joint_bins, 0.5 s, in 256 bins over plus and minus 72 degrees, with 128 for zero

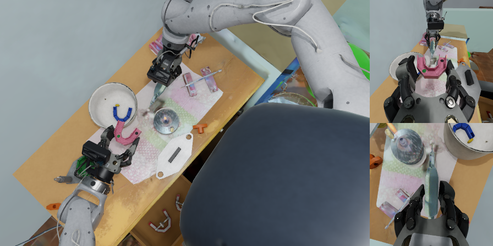R joints 3 -52 -37 -59 -59 -54 -25, 456 -199 146, -11 60 -79, 98 18 0, 35. L joints 32 -46 -4 -83 45 -30 27, 418 18 254, 20 -97 -12, -98 -20 2, 70. Camera 198 25 1087, 12 -16 -98, -80 -59 0

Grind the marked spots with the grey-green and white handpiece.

126 121 117 138 128 133 116 0 128 128 128 128 128 128 128 61
